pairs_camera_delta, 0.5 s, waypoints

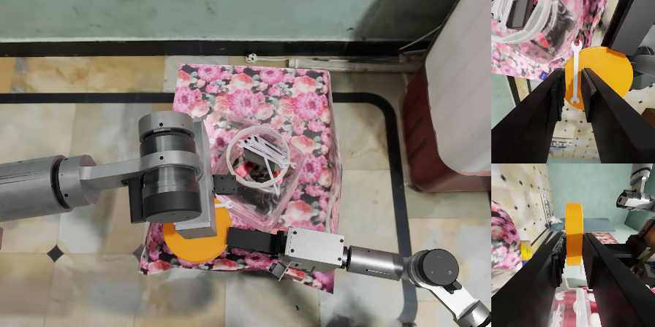R -15 123 697, -98 -16 10, -4 -32 -95, 19. L -65 59 677, 3 31 95, 10 95 -31, 19. Camera 917, -3 -31 -95

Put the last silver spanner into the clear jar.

R: position x=+0 y=+0 z=+1 rotation rx=-0.1 ry=+0.1 rz=+0.2 grip=-19 | L: position x=+1 y=+9 z=+16 rotation rx=+0.3 ry=-0.3 rz=+0.5 grip=-2
